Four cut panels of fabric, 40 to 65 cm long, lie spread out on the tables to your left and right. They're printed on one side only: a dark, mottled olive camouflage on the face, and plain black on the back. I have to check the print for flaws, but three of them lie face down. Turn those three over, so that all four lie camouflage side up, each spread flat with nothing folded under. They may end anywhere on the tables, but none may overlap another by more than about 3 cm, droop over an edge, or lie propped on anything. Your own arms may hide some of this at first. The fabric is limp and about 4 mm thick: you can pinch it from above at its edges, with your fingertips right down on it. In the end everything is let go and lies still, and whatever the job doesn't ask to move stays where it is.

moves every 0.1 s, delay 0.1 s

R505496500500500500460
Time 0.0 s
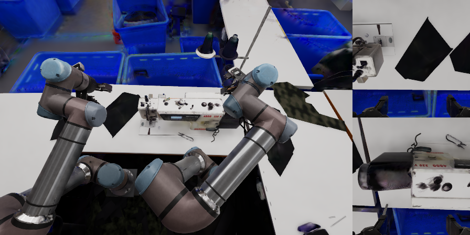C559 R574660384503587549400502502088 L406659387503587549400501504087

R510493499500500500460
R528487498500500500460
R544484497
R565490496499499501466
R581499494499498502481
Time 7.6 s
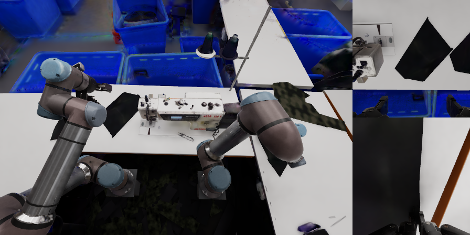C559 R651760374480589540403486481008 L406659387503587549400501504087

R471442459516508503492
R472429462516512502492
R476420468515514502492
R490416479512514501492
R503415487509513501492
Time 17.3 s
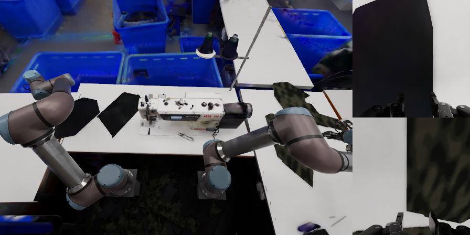C559 R737729355498590543404486525042 L289752424500600500401500515042

L478547506
L485536504
L491523502
L494514501
L497508501
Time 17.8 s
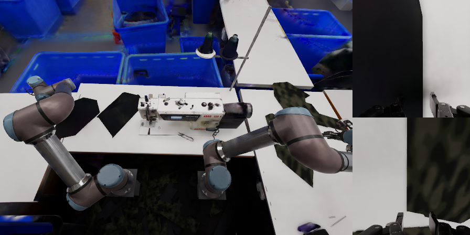C559 R737729355498590543404486525042 L284763426500600500401500516042

L498504501
L499502500
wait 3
L498501500
L498501500
L497501501
L497501501
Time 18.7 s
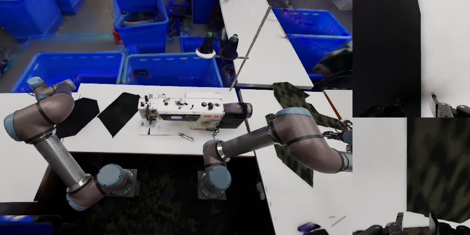C559 R737729355498590543404486525042 L283765426500600500401500516042

L497501500
L497501500
L498502500
L499502500
L500503500
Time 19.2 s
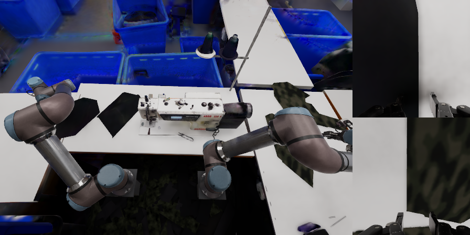C559 R737729355498590543404486525042 L282765426500600500401500516042

L500503500
L500504500
L500504500
L500504500
L501504499
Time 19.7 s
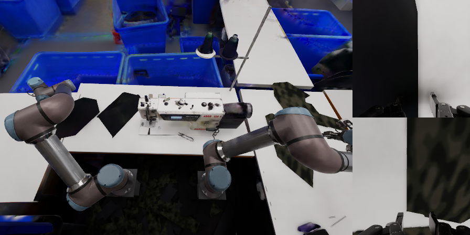C559 R737729355498590543404486525042 L282766426500600500401500516042

L501505499
L500500500
hold
L500499500
L500498500
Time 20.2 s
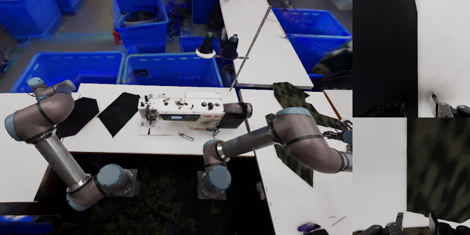C559 R737729355498590543404486525042 L282766426500600500401500516042

L500498500
L500499500500500500460
L501500500500500500460
L501500500500500500460
hold
